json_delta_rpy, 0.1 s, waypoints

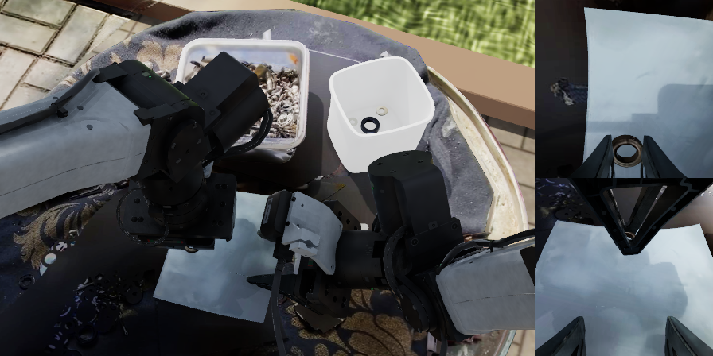R 320 -19 17, 16 87 -47, 99 -13 11, 49. L 334 60 25, 7 -1 -100, 1 -100 1, 19. Camera 14 -54 699, 51 5 -86, 8 -100 -1

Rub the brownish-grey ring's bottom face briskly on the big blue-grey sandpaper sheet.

{"right": {"position": {"x": -8.2, "y": -3.4, "z": -28.4}, "rotation": {"roll": -3.1, "pitch": 3.7, "yaw": -0.7}, "grip": 0.51}, "left": {"position": {"x": -4.4, "y": 6.3, "z": -7.8}, "rotation": {"roll": 0.8, "pitch": 0.5, "yaw": 0.6}, "grip": 0.14}}
